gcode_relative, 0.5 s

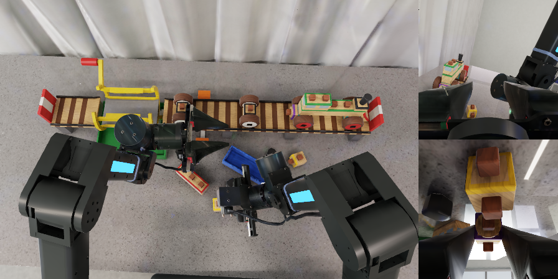R 256 -38 35, -4 66 -75, -100 -5 1, 31. L 376 -23 230, -1 -100 5, -96 2 26, 46. Camera 150 3 845, 33 1 -94, -1 -100 -1

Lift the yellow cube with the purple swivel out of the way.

T1 G91 G1 X12.1 Y-45.3 Z41.4 A-14.3 B3.5 C-7.7 S0.0
T2 G91 G1 X0.0 Y0.0 Z0.0 A0.0 B0.0 C0.0 S46.9
